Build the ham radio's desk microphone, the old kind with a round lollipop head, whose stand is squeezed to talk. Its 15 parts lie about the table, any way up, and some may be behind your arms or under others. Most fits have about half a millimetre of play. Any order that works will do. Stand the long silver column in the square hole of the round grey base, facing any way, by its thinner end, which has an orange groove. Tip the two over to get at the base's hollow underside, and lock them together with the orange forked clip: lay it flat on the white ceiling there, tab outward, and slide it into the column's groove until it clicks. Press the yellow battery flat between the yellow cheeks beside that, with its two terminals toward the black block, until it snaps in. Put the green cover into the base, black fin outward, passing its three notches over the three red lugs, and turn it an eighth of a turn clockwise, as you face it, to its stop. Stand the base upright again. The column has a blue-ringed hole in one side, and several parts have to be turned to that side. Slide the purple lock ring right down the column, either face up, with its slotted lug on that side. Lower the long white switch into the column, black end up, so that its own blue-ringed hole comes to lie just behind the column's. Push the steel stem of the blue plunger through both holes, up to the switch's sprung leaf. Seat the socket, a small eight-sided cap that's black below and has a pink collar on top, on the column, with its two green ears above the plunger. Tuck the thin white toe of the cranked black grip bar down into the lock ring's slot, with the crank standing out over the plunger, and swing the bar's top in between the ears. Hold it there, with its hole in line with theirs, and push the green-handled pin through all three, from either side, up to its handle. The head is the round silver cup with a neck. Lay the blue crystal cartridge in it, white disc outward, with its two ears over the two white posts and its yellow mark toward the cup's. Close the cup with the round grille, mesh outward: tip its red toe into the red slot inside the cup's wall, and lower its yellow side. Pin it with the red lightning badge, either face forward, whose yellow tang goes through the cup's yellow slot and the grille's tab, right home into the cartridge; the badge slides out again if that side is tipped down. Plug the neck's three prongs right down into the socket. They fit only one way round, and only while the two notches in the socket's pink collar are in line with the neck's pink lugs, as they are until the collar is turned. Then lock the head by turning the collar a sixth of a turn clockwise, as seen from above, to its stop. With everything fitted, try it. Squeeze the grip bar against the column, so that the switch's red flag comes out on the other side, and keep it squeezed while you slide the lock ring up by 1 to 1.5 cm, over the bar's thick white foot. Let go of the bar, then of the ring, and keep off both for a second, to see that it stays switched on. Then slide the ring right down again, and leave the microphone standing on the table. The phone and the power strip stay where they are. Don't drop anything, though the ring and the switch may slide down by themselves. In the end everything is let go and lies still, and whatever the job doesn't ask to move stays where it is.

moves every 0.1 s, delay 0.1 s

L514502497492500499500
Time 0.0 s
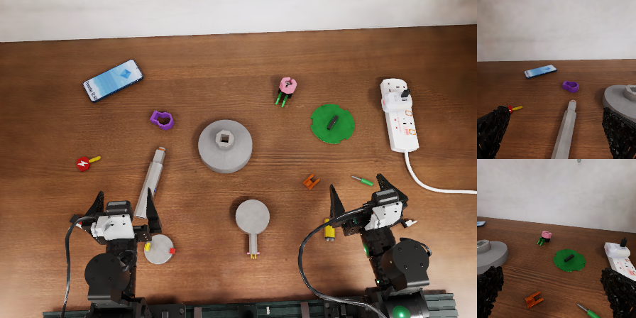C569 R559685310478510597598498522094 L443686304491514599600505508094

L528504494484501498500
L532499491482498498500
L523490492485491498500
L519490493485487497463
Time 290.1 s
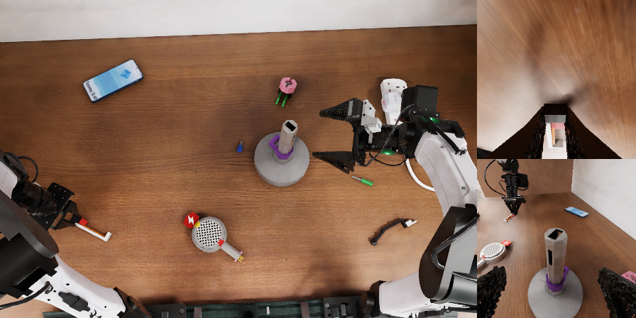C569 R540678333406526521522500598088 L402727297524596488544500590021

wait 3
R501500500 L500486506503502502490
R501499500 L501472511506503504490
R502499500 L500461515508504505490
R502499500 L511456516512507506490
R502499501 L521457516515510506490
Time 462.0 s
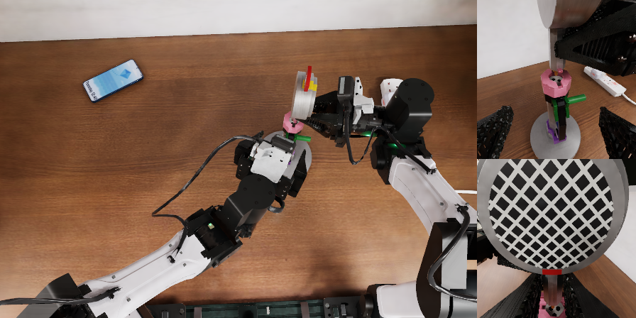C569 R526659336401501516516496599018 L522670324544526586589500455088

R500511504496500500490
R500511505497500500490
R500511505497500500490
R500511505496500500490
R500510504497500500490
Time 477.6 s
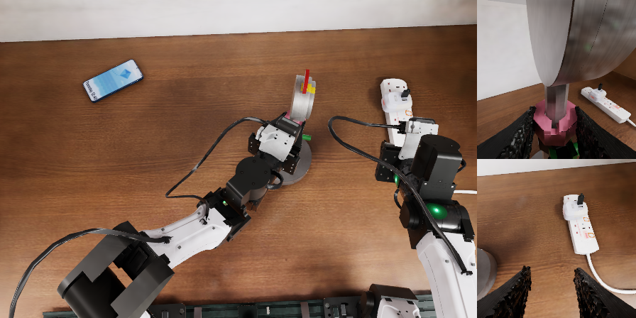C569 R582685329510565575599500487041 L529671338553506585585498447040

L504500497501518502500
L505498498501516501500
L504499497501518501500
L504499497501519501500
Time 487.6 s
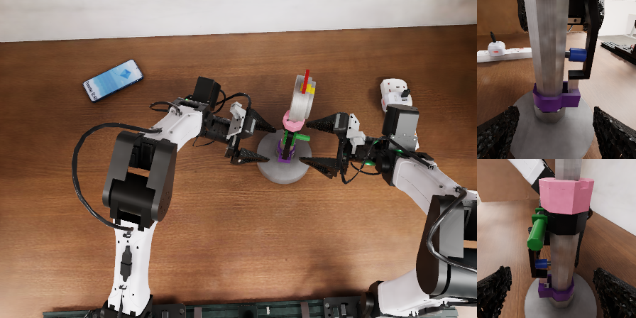C569 R535689333404517523524501597078 L520706337595519477477499403076

hold
R494506498499499499500 L505500496
R489510496497499499500 L510501492499499500500
R490510496497499499500 L509502488497499501500
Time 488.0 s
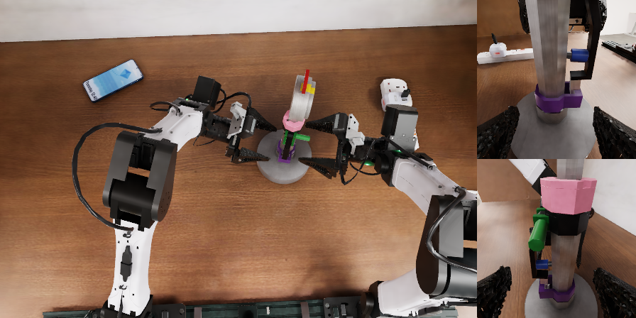C569 R533690333404517522523500597078 L521706338596519478477503403076

R491508501496500499500 L509500486492498503500
R492505505 L509494492496498502500
R491504506499501498500 L509491494497498502500
R493504506498502498500 L508489494497498502500
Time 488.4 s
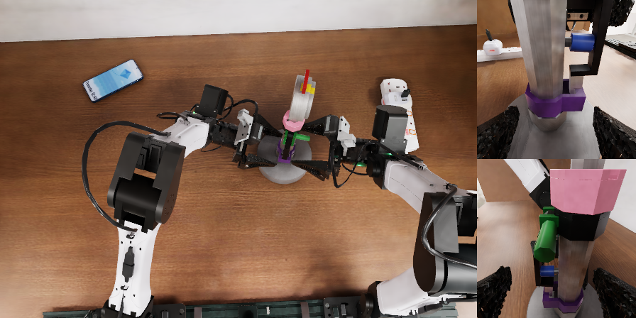C569 R530691332403516520520501598078 L524710336596519478477501403076

R494503507499502498500 L507488496498498501500
R495503508499502498500 L506488497
R495502508 L507488497
R495501509500502498500 L507490497
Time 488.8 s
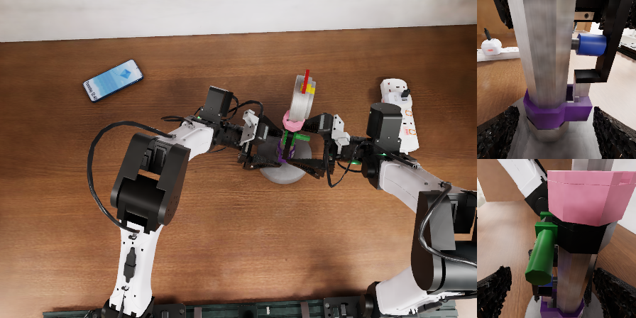C569 R527691333403517519519500598078 L527711336596518478478500403076

R497500509501502498500 L504491496
R499500508501503498500 L501491496
R501499508501503498500 L499492497
R501499507 L499491497
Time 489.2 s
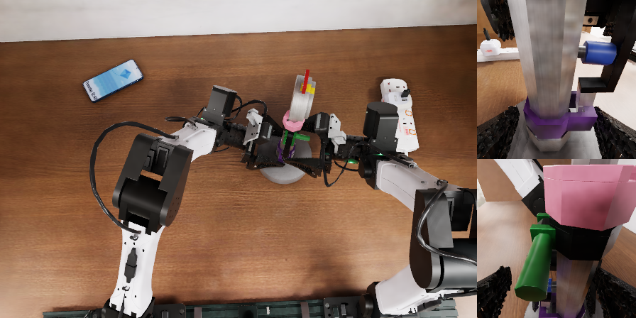C569 R526691334403517519519500598078 L529710336596518478478498403076

R501500506 L499491497
R501500506 L499491497
R501499505 L499490498
R501498505 L500490500503499500500
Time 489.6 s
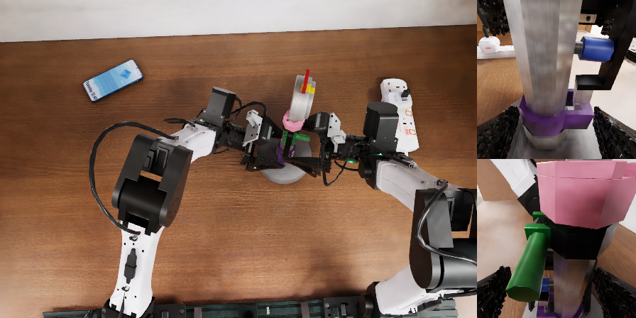C569 R526691334404518520521500598078 L529710335596519478479496402076

R500498504 L501493500
R500497503 L500498499
R500498502
hold
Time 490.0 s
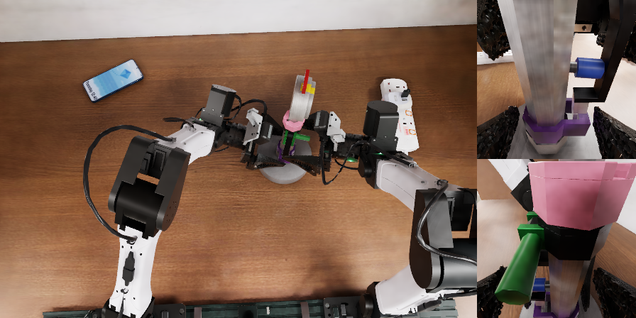C569 R526691335404518521521500598078 L529708335596519480479499402076

hold
hold
hold
R500500499500500501467 L500500500500500500474
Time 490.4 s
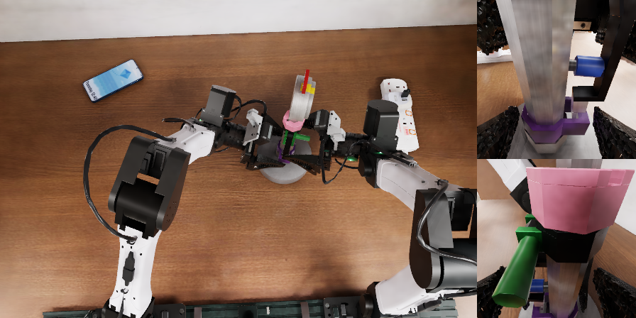C569 R526691335404518521521500598078 L529708335596519480479499402076

R500500499500500501467 L500500500500500500474
R500500499500500501484 L500500500500500500487
R500501499500500500494 L500500500500500500495
R500501499500500500494 L500500500500500500495
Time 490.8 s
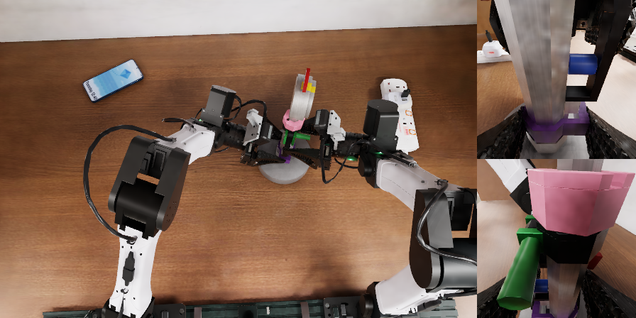C569 R526691335404518521522500598052 L529708335596520480480499402056

R501501499500500500494 L500500500500500500495
R500501499500500500504 L500500500500500500505
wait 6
L500498500
L500496500
L500493500
L500491500
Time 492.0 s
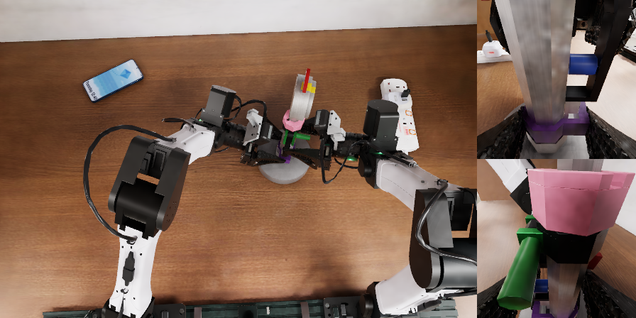C569 R526691335404518521522500598052 L529708335596520480480499402056

L500490500
L500489500
L501492500
L501493500
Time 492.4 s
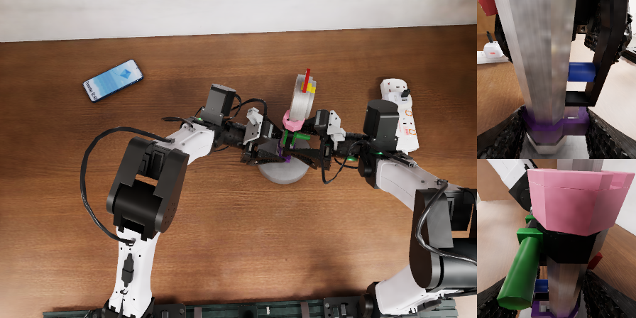C569 R526691335404518521522500598052 L529707335596521480480499402056

L500493500
L500494500
L500494500
L500494500
L500494500
L501495500
L501496500
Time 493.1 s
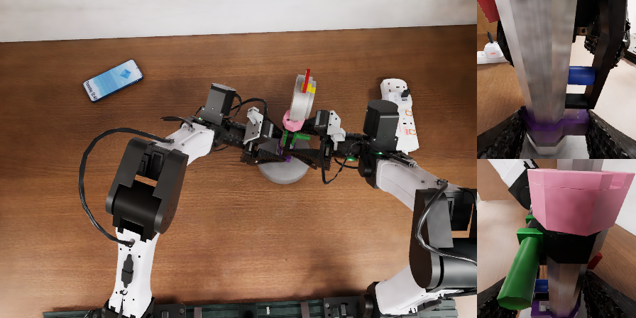C569 R526691335404518521521500598052 L529706335596521480480499402056

L500496500
L500497500
L500497500
L501497500
L500498500
L500498500
hold
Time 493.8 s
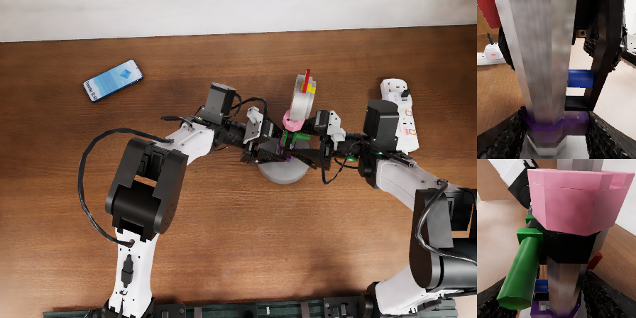C569 R526691335404518521521500598052 L529705335596520480480499402056

hold
R501501500500500500527
R501501500500500500527 L500501500
R510494503502500500515
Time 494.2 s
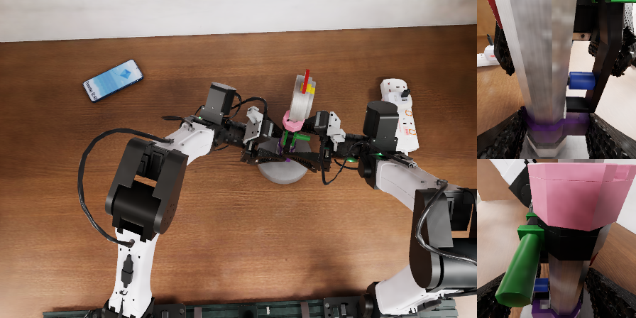C569 R526691335404518521521500598070 L529705335596520480480499402056

R517490505503501500500
R521483508508500500500
R519476510512499501500
R514477506513498501500
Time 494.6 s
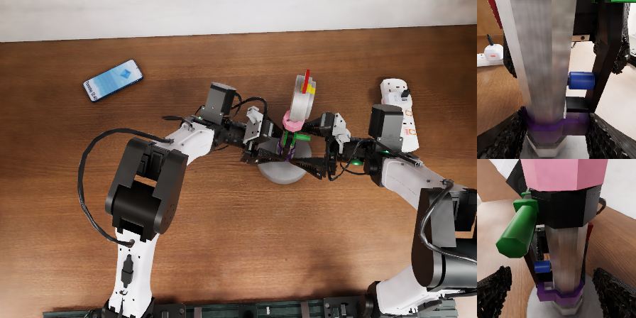C569 R530694334405521522524508597078 L529705335596520480480499402056

R511480502511497501500
R509481500510497502500
R509479502512497502500
R509480501510497502500
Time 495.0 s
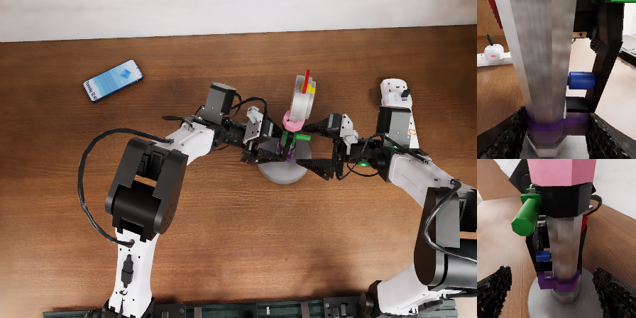C569 R534694333405522521523507597078 L529705335596520480480499402056

R509480501510497502500
R509481503511498502500
R506481505512498502500 L500501500500500500521
R504482506510498502500 L500501500500500500521
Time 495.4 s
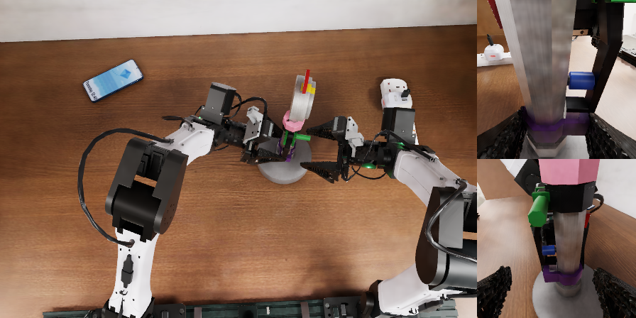C569 R536694331404522520522507597078 L529705335596519479479499402060

R503482506509498502500 L500503501500499501512
R503482507508499503500 L500505503
R503483507508499503500 L500505503500498502500
R503484506506499503500 L499505502500498503500
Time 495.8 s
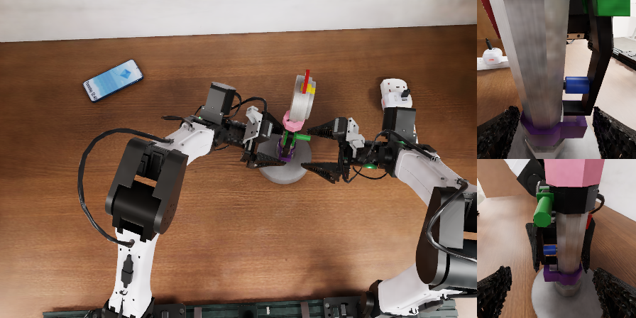C569 R536693331404521520521505598078 L529704334596518478478500402075

R502485505505499502500 L499505502500498503500
R501490503504499502500 L499505502
R500495501 L500504501
R500497500 L500502500
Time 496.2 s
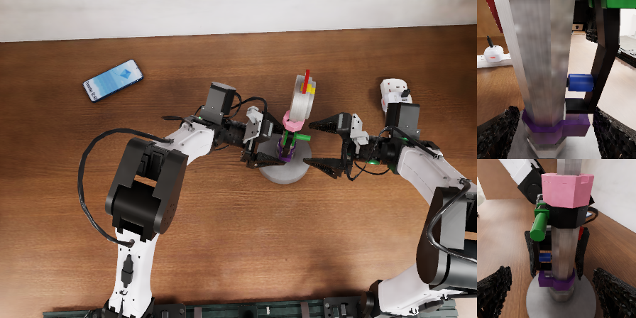C569 R536690333404518520520501598078 L529705335596519480479499402075

hold
hold
hold
hold
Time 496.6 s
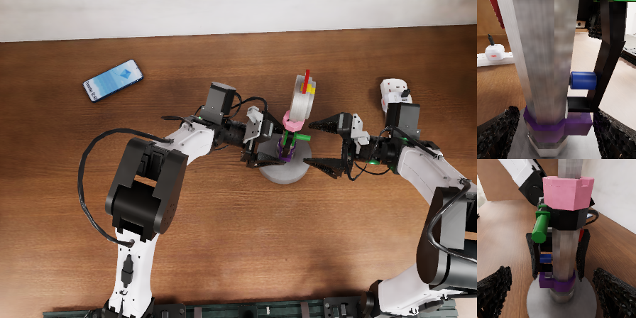C569 R536689333404517520520500598078 L529705335596520480480499402075

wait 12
L500500499499500499493
L501501499498500499493
hold
hold
hold
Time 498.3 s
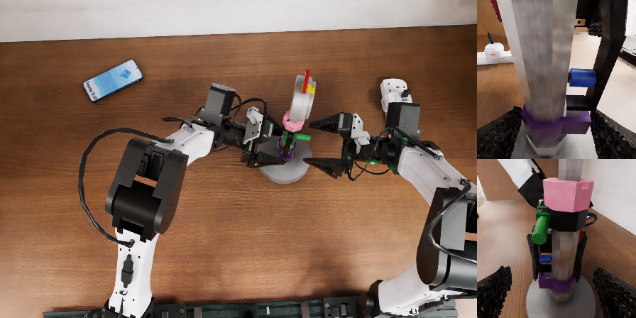C569 R536689333404517520520500598078 L529706335596520480481498402069

hold
hold
hold
hold
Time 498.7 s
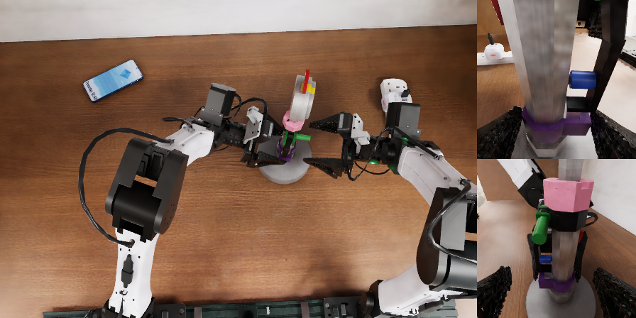C569 R536689333404517520520500598078 L529705335596519480480498402069

hold
L500502500
L500502500
L500502500
L500502500
L500502499
L500502500
L499502500
hold
L500502500500500500481
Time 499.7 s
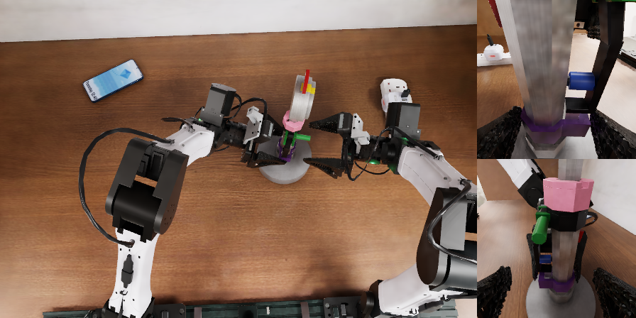C569 R536689333404517520520500598078 L529705335596519480480498402069

L500502500500500500481
L500502500500500500491
L499501499500500500495
L499501499500500500495
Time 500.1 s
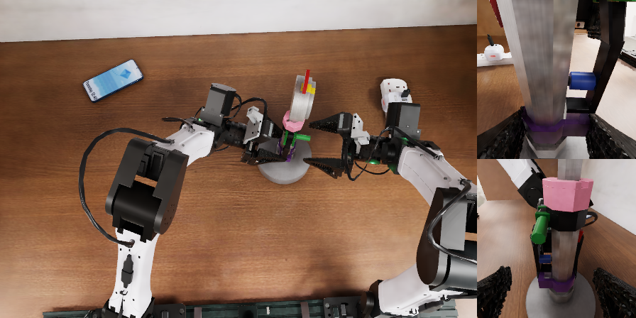C569 R536689333404517520520500598078 L529705335596519480480498402056

L500501500500500500495
L500502499499500500505
L500501499
L499504500
L499506500
L500509500
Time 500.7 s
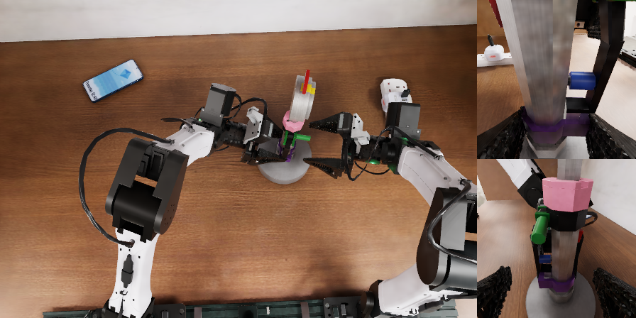C569 R536689333404517520520500598078 L529705335596519480480499402056

L500511500
L500513499
L499515499
L499515499
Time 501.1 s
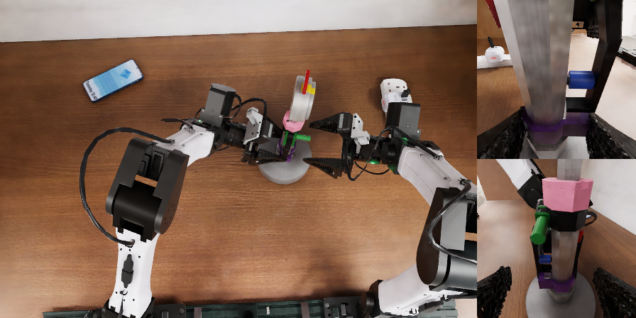C569 R536689333404517520520500598078 L529705335596518480480500402056

L499515499497500502500
L499514499497500502500
L499513500
L500513500
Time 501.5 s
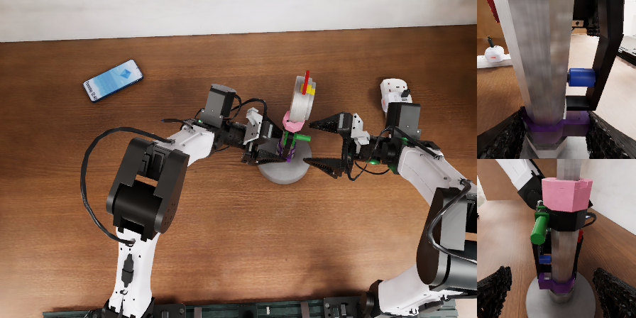C569 R536689333404517520520500598078 L529706335596518480480501402056

L500513500
L500510500
L500506500
L500502501
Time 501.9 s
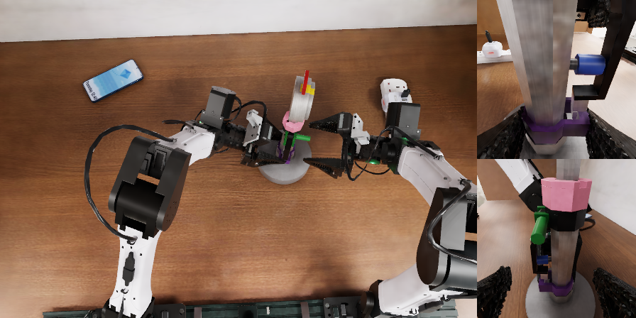C569 R536689333404517520520500598078 L529708335596519480480499402056

L500502501
L500502501
L500502501
L500502501
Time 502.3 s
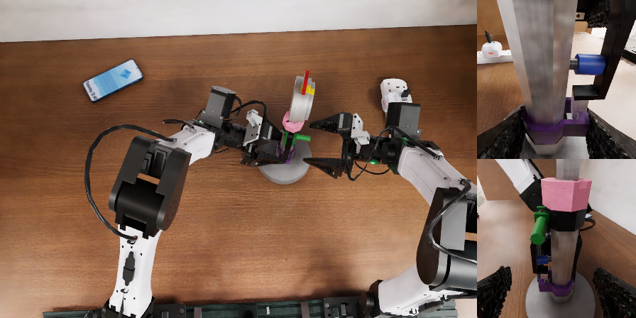C569 R536689333404517520520500598078 L529708335596519479479499402056

L500502501
L500502500
L500502500
L500502500
L500502500
L499496506502499500521
L498490511504499498521
L494489511504499498512
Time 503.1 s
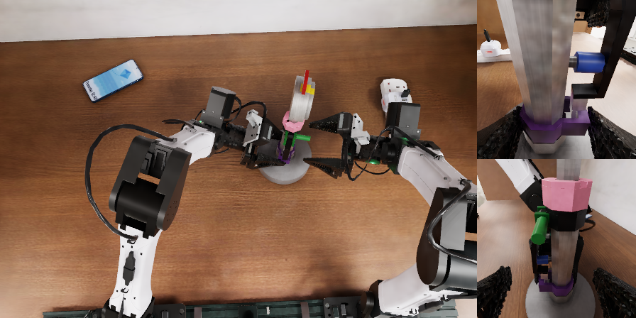C569 R536689333404517520520500598078 L529710334596519479479496402070

L491480511505499497500
L486474511507500497500
L480471514508500496500
L475470516511500494500
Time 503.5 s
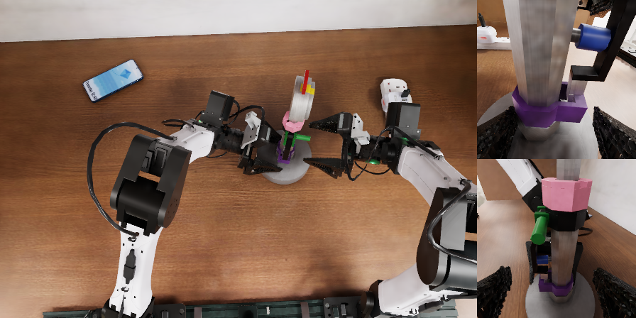C569 R536689333404517520520500598078 L526712333595521478480488403076

L475472515512501493500
L479472515513502492500
L478467515516502491500
L475464514517502491500
